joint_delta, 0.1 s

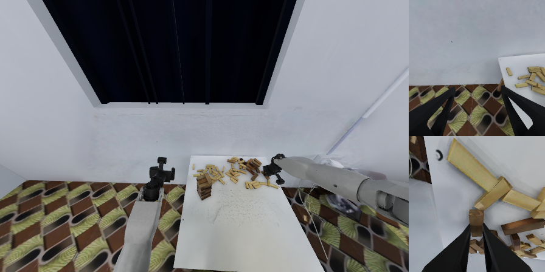R joints -64 -53 94 68 91 49 5, 661 -396 21, 19 4 -98, -26 97 -1, 22. L joints -8 10 4 -116 1 46 1, 581 303 187, 89 8 -46, 1 -99 -15, 89. Torso joints -485. Base. Camera 154 61 769, 79 1 -61, 1 -100 0

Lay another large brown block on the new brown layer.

R490483498523490518514478 B500500500
